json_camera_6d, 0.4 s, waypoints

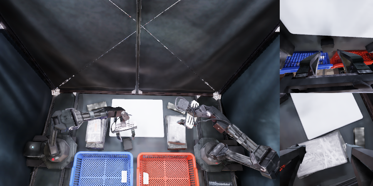R 231 134 1082, -46 23 86, 39 -82 43, 60. L -81 293 1191, 13 83 55, 98 -20 7, 60. Camera 1255, 3 -46 -89
{"right": {"position": [0.231, 0.134, 1.082], "rotation": [-0.797, -0.531, -0.288, 0.389, -0.815, 0.429], "gripper": 0.060}, "left": {"position": [-0.081, 0.293, 1.191], "rotation": [-0.171, -0.528, 0.832, 0.977, -0.199, 0.075], "gripper": 0.060}}

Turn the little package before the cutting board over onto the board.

{"right": {"position": [0.230, 0.134, 1.082], "rotation": [-0.798, -0.530, -0.287, 0.387, -0.816, 0.429], "gripper": 0.060}, "left": {"position": [-0.083, 0.308, 1.223], "rotation": [-0.230, -0.511, 0.828, 0.968, -0.211, 0.138], "gripper": 0.060}}
